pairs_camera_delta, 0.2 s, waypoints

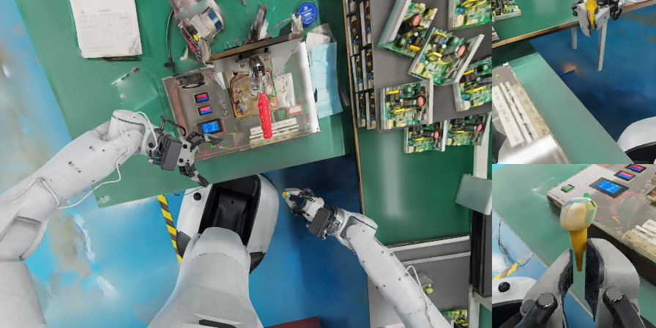R 119 88 596, -88 -48 3, 47 -88 -5, 8. L -80 -1 526, 94 33 6, -34 92 21, 117. Camera 777, -1 21 -98

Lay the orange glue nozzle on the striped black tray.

R: position x=+49 y=+53 z=+15 rotation rx=-9.4 ry=+0.7 rz=+8.4 grip=-8 | L: position x=-6 y=-4 z=+1 rotation rx=+0.0 ry=-0.3 rz=-0.3 grip=+4
